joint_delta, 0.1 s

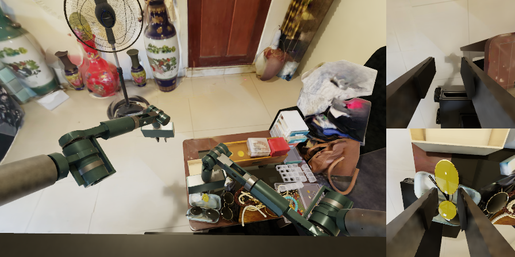R joints -70 97 44 -66 10 86 33, 396 -44 76, 0 0 -100, 21 -98 0, 26. L joints -137 -110 144 -9 -25 50 -37, 677 179 87, 18 0 -98, 0 -100 0, 35. Torso joints 15. Base. Camera 108 0 913, 62 1 -79, 1 -100 0

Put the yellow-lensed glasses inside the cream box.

R503502505510498491494496 L500500500500500500500499 B500500500
